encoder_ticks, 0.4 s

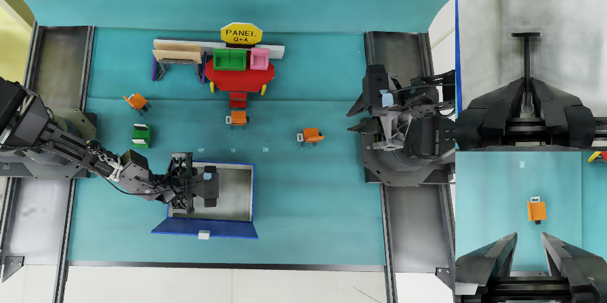R joints -9 -52 49 4 64 -9, 16 -270 220, 2 48 -88, 100 -1 1, 27. L joints -23 15 32 36 34 -53, -91 86 23, 21 -34 -91, -98 -4 -21, 4. Camera -205 1 869, 22 0 -97, 2 -100 0
1943,1459,2605,2094,2781,1946,27,1784,2215,2407,2460,2436,1448,4

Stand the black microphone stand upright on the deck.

1943,1459,2605,2094,2781,1946,27,1785,2105,2355,2362,2574,1583,0
